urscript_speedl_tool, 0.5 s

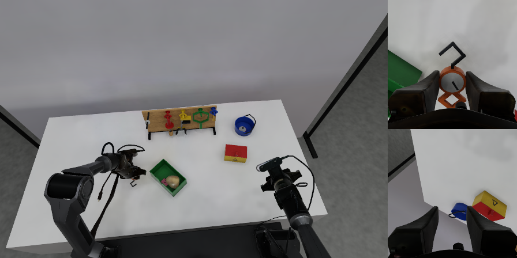R 306 827 336, 22 76 61, -87 44 -23, 39. L -294 971 398, 5 99 13, -100 5 6, 34. Camera 1042, -2 83 56, 100 2 0

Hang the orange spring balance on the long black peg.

speedl(in_tool([0.000, 0.000, 0.000, 0.00, 0.00, 0.00]), a=5) # right
rq_move(154) # right
speedl(in_tool([-0.173, -0.084, -0.094, 0.01, -1.34, -0.10]), a=5) # left
rq_move(196) # left
